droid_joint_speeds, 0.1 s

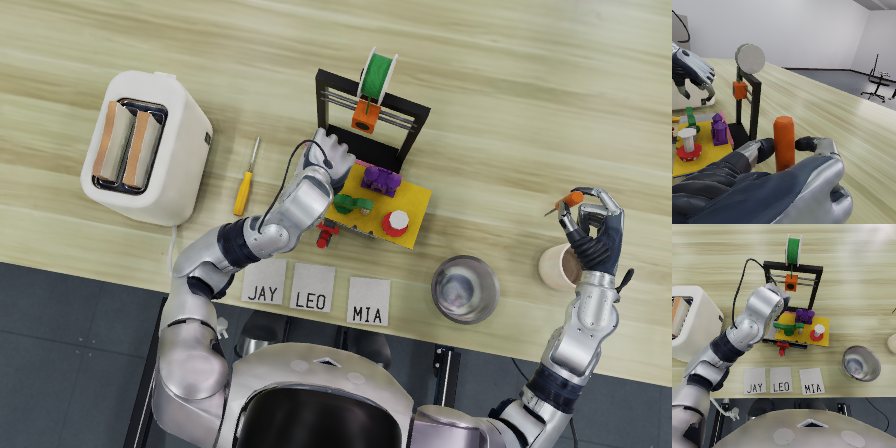R joints 0 -48 -24 -4 23 9 12, 333 -290 237, 62 78 -7, 78 -61 15, 16, tips -6 81 132, -3 111 131, -11 81 86, -26 81 86, -39 85 77. L joints -44 24 -37 -14 72 18 -76, 325 51 152, -3 13 -99, 93 -37 -8, 35, tips 1 72 135, 0 122 135, 12 82 88, 27 82 88, 40 86 80. Camera 132 14 819, 17 1 -98, 19 -98 2

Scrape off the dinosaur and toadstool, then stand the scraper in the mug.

[0.36, 0.19, -0.52, 0.14, 0.10, 0.20, -0.12, 1.00, 0.000, 0.000, 0.000, 0.000, 0.000, 0.000, 0.000, 0.000, 0.000, 0.000, 0.000, 0.000, 0.000, 0.000, 0.000, 0.00, 0.00, 0.00, 0.00, 0.00, 0.00, 0.00, 0.63, 0.000, 0.000, 0.000, 0.000, 0.000, 0.000, 0.000, 0.000, 0.000, 0.000, 0.000, 0.000, 0.000, 0.000, 0.000]
